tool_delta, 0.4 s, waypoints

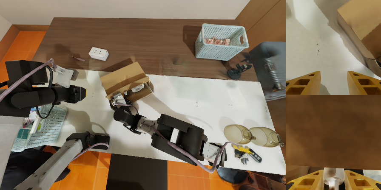R -170 573 188, -46 25 85, 88 -2 48, 22. L -309 418 164, 7 89 45, 99 0 -15, 31. Camera 611, -3 95 32, 100 4 0

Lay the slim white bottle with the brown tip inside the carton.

R498504500498500501487 L500500500500500500499
